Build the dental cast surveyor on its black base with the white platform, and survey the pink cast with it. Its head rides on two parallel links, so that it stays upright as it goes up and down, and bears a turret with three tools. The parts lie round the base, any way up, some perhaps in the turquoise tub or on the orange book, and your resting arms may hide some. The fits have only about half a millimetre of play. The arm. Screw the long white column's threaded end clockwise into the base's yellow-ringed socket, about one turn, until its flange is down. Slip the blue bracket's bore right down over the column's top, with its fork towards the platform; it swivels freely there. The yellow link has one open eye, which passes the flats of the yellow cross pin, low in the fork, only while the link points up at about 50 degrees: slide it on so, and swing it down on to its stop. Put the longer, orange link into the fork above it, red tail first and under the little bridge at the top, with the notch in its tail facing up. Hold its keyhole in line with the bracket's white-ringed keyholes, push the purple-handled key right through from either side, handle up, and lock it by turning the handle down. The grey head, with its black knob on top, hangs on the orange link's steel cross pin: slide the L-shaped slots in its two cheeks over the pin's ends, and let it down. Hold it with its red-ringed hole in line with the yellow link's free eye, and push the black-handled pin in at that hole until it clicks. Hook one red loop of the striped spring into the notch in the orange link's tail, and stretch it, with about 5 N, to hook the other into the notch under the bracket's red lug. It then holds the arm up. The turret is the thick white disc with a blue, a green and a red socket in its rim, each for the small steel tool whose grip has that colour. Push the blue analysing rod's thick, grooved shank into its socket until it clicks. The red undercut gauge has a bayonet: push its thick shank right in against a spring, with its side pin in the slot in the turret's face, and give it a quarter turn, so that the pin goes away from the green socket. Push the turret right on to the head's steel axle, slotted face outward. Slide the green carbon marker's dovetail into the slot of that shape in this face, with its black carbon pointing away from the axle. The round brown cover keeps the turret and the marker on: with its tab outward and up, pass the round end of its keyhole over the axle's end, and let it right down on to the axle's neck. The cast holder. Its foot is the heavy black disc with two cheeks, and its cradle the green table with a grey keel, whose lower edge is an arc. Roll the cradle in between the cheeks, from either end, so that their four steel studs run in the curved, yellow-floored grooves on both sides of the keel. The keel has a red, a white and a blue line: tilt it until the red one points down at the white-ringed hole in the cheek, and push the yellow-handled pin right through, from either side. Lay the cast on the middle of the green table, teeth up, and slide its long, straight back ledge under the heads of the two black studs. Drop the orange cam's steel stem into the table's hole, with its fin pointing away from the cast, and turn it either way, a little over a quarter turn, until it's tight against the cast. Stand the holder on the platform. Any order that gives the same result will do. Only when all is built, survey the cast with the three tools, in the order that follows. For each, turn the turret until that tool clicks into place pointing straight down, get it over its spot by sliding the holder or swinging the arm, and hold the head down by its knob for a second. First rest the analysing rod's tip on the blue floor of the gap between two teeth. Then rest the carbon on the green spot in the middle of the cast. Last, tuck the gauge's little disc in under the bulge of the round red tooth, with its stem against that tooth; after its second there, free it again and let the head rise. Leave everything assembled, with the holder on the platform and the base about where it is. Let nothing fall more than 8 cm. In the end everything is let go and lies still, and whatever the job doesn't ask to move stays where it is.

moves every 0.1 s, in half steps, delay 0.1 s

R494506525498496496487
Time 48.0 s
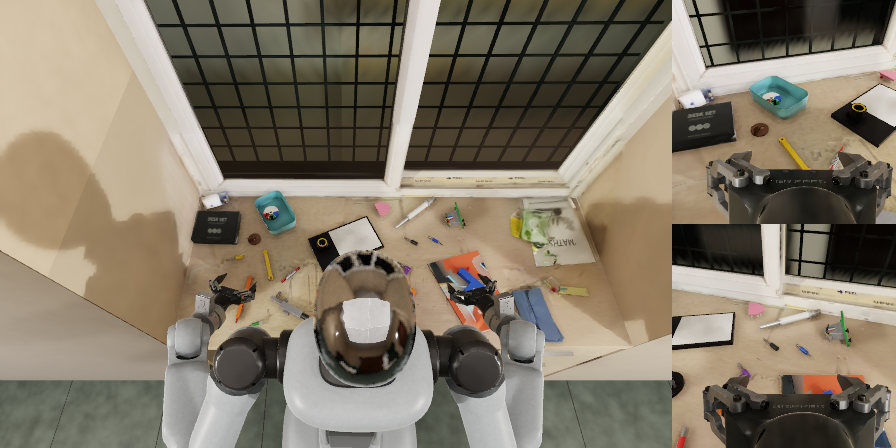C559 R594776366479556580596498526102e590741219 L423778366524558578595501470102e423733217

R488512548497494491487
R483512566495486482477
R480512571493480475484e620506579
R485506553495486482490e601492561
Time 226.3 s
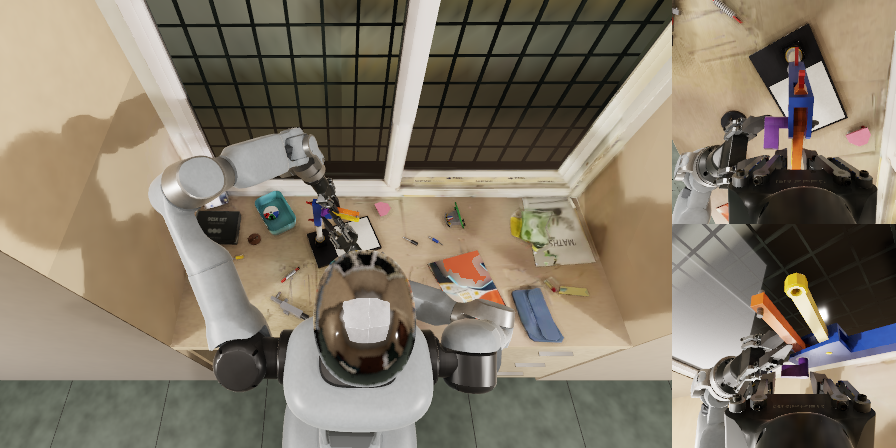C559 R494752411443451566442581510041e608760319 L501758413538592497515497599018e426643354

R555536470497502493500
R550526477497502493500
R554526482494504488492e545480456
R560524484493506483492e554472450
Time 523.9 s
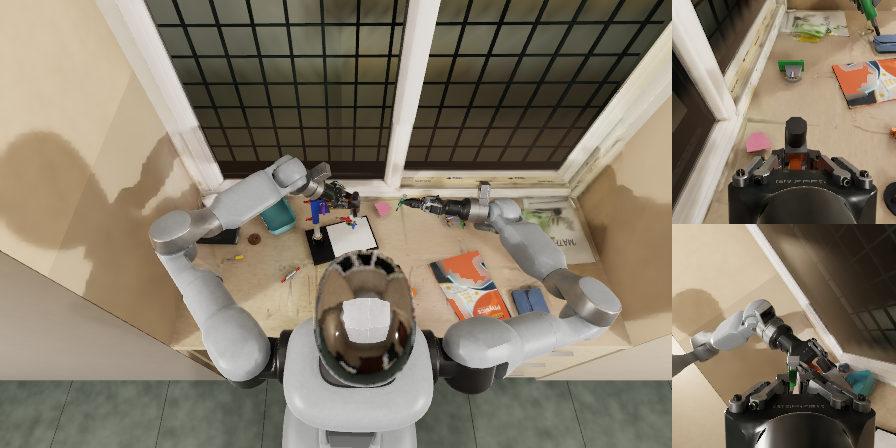C559 R549735410401499517513558580010e645715315 L516767428567573512513504401026e401700355

L501500498500500500476
hold
hold
hold
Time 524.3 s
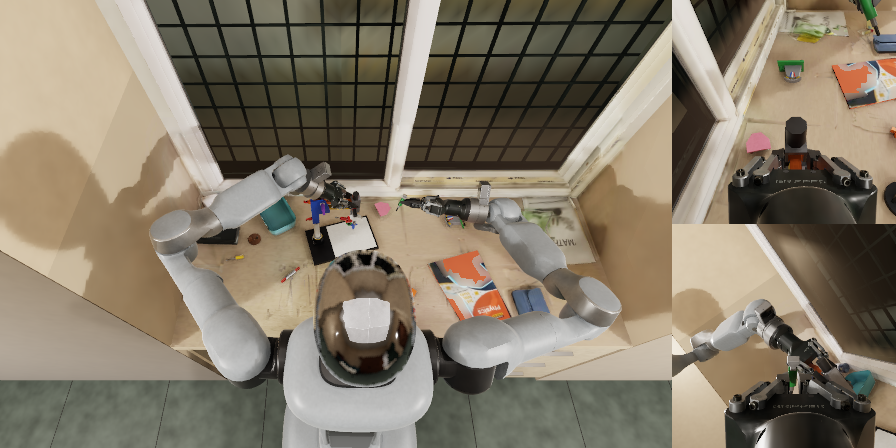C559 R549735410401499517513558580010e645715315 L516767428568573512513505401026e401700355

hold
L498500513498488499490
L495500528498478499490
L492500533500474500490
L492500533500474500490e498492499
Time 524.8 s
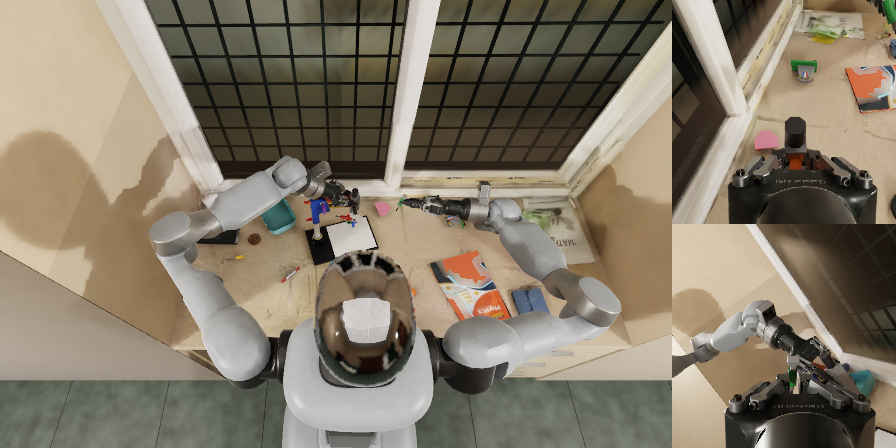C559 R549735410401499517513558580010e645715315 L516767431567573517521504402026e400701354

L490500532500474500490e497486500
L485500531502474501490
L485500531502474501490
L484500530500474500490
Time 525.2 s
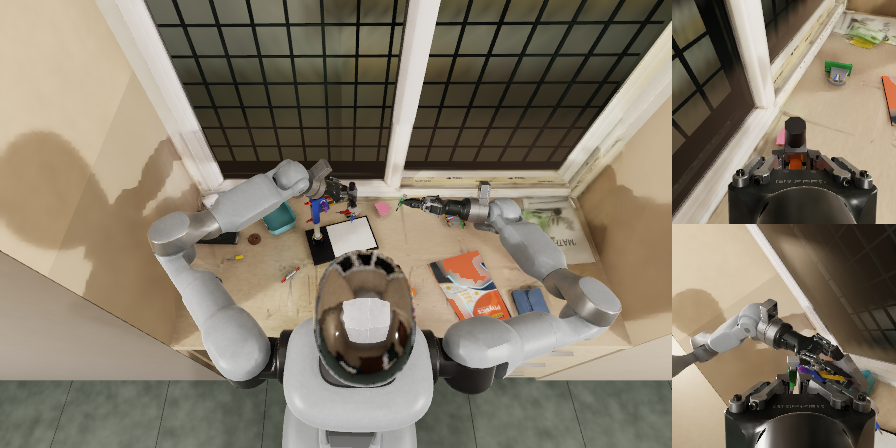C559 R549735410401499517513558580010e645715315 L513767439561573532542504409025e400700354

L482500529500474500490e500486503
L482500529500474500490e502478504
L489500516502486501490
L491500513502488501490
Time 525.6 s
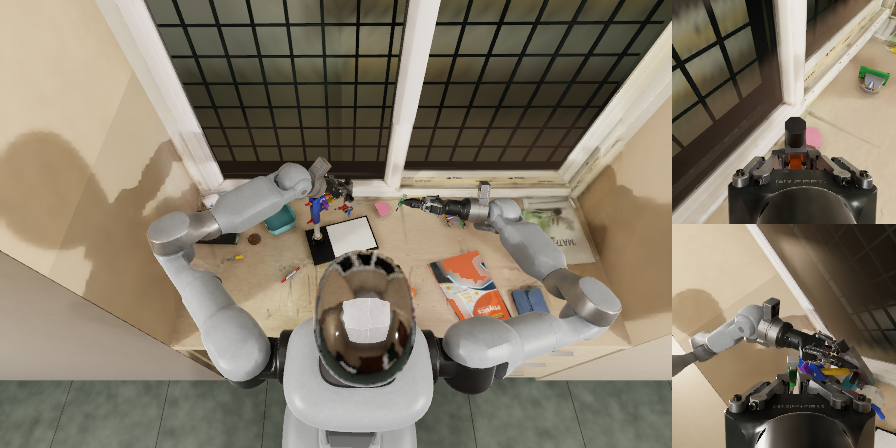C559 R549735410401499517513558580010e645715315 L509767444555573541557503418025e400699354

L487500515502484501490e504480505
L487500515500484500490e505472506
L494500508499492502490
L495500507502494501490
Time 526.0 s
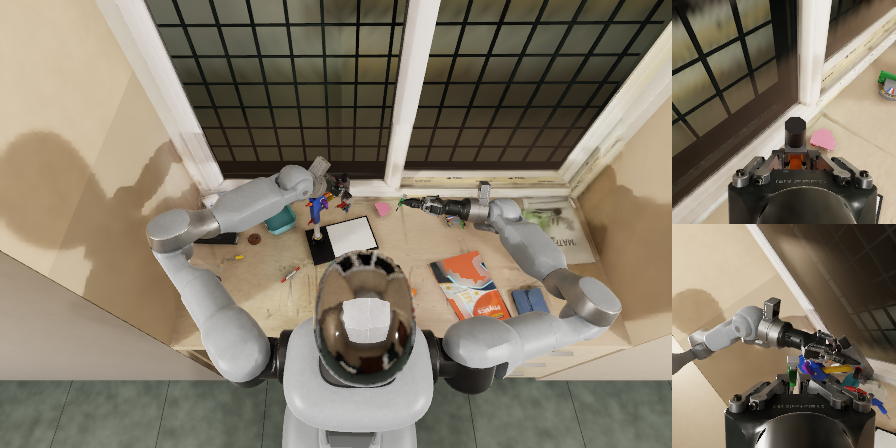C559 R549735410401499517513558580010e645715315 L506767447550573547566504425025e400696354

L493500510502492501490
L491500509500490500490e505466506
L491500509500490500490e509456509
L491500509500492503490
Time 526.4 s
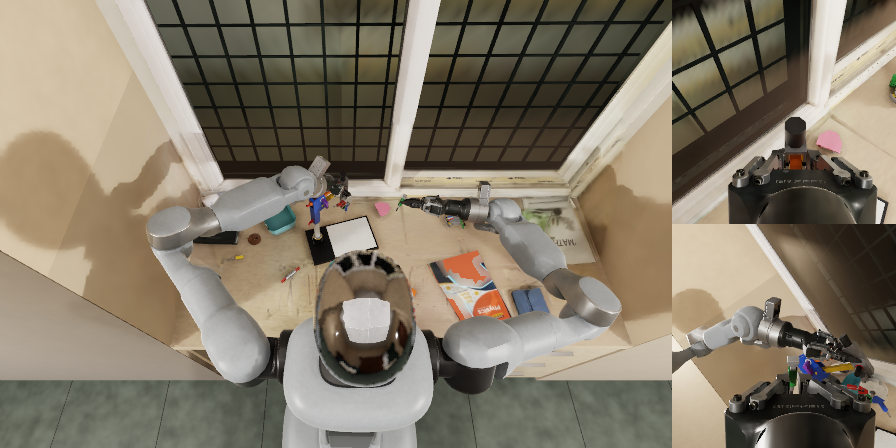C559 R549735410401499517513558580010e645715315 L504767449547573551571504430026e400694355

L495500507500494500490
L498500503
Le505482503
Le505480503
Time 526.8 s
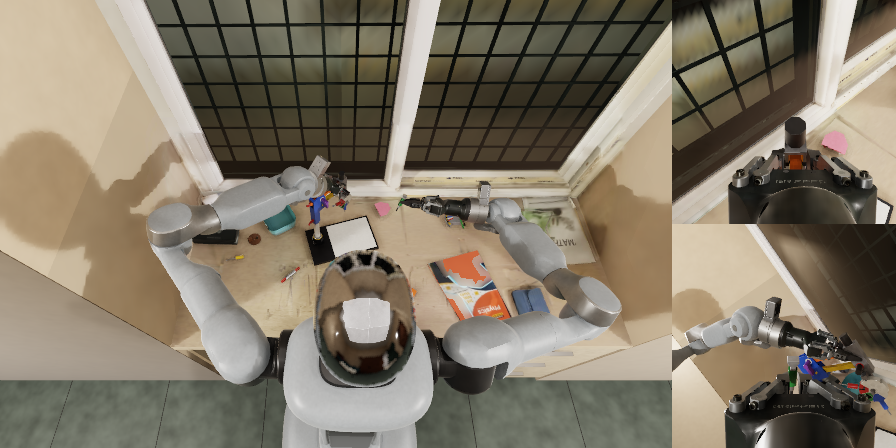C559 R549735410401499517513558580010e645715315 L503767450545573552573504432026e401691356

hold
hold
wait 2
R485520504500502500491
R472540509497502500491
